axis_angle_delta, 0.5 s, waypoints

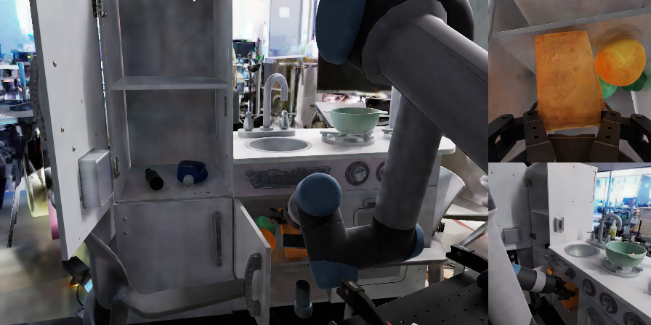R 705 -15 97, 76 -35 -54, 46 89 6, 49. Camera -50 518 494, 85 -45 -26, -47 -88 0

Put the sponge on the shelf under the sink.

position: 3.3 -1.9 -1.1; rotation: -0.29 -0.88 -0.37 6.6; gripper: 1.7
